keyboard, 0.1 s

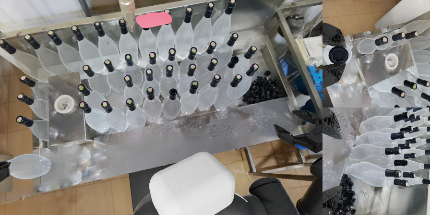R 463 745 188, -44 59 67, 84 0 54, 92. L -484 633 11, 4 86 51, 99 3 -13, 31. Camera 944, 0 96 29, 100 0 0

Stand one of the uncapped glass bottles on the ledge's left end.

L> d4 f13 s2 x31
